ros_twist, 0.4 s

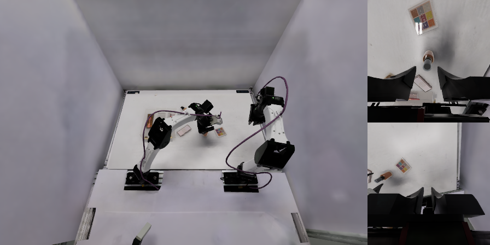R 279 -371 213, 32 -9 -94, -27 -96 0, 22. L 315 -97 85, 3 -45 -89, -100 -2 -3, 62. Camera -196 25 966, 54 2 -84, 0 -100 -2

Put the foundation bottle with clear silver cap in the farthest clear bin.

right_twist: {linear: {x: -0.020, y: -0.076, z: 0.008}, angular: {x: -0.01, y: -0.02, z: -0.28}}
right_gripper: {position: 0.022}
left_twist: {linear: {x: 0.001, y: -0.022, z: -0.059}, angular: {x: 0.05, y: 0.05, z: -0.02}}
left_gripper: {position: 0.062}
